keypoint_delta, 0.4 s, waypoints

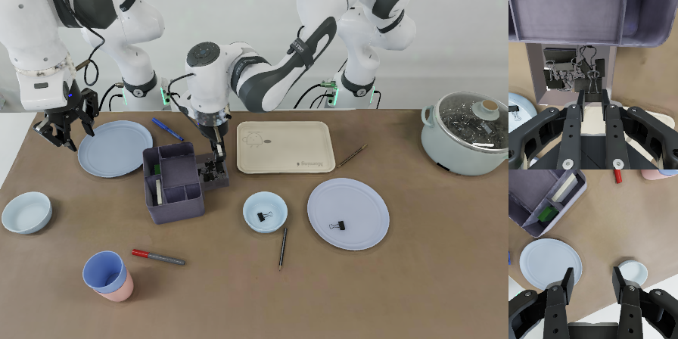R -367 594 501, -6 100 -1, -51 -4 -86, 48. L -85 787 609, 3 100 1, -27 -1 96, 24. Camera 886, 2 81 58, 100 -2 0

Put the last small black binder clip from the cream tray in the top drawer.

R500500500502500504497500497 L496495497502501476487501521
